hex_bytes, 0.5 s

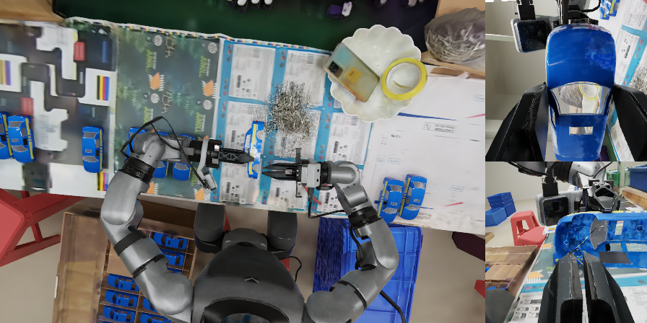R 55 653 -140, -100 -1 5, 5 13 99, 5. L 14 653 -111, 99 2 -13, -3 99 -10, 48. Camera 804, 0 98 -18, 100 0 0

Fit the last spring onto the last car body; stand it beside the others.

80080683C8078047FCFFF800800800800800800F40
